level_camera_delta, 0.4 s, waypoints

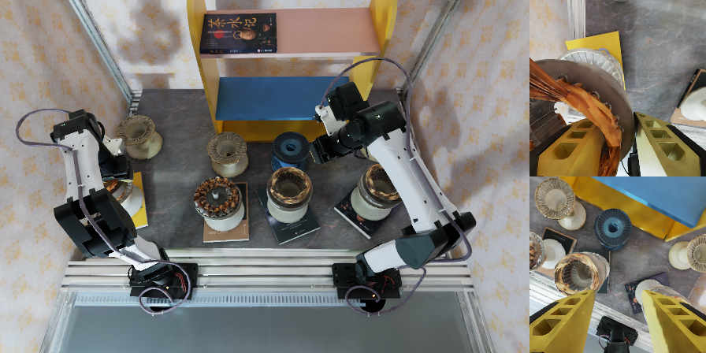R 163 667 448, -16 92 35, 90 0 43, 56. L -437 771 420, -4 100 4, 98 3 18, 33. Camera 949, -1 87 48, 100 1 0

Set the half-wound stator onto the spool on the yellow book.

R500500500500500500499 L485504512508508496467
